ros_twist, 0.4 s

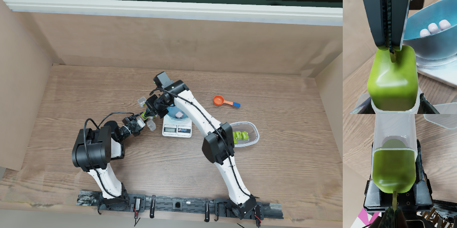R 364 170 167, -16 69 -71, -63 -62 -46, 3. L 382 194 105, 77 -62 -16, -61 -64 -46, 34. Camera -18 32 928, 46 3 -89, 5 -100 0

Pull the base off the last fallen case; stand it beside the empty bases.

right_twist: {linear: {x: -0.018, y: -0.011, z: 0.023}, angular: {x: -0.02, y: 0.03, z: 0.00}}
right_gripper: {position: 0.000}
left_twist: {linear: {x: -0.007, y: 0.014, z: -0.016}, angular: {x: 0.00, y: -0.01, z: -0.01}}
left_gripper: {position: 0.000}
